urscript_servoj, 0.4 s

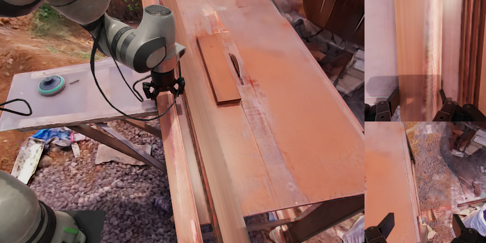R joints -5 -62 -9 -160 -2 125 -8, 348 -541 385, 46 0 -89, -3 -100 -2, 88. L joints -20 26 -10 -128 9 152 -48, 461 196 14, -1 0 -100, 17 -98 0, 64. Camera -132 129 726, 58 1 -82, 1 -100 0
servoj([-0.0817, -1.0815, -0.1490, -2.7998, -0.0421, 2.1886, -0.1481]) # right
rq_move(0) # right
servoj([-0.3552, 0.4514, -0.1747, -2.2271, 0.1570, 2.6485, -0.8391]) # left
rq_move(71) # left

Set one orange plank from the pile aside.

servoj([-0.3603, 0.4548, -0.1699, -2.2261, 0.1623, 2.6516, -0.8440]) # left
rq_move(168) # left
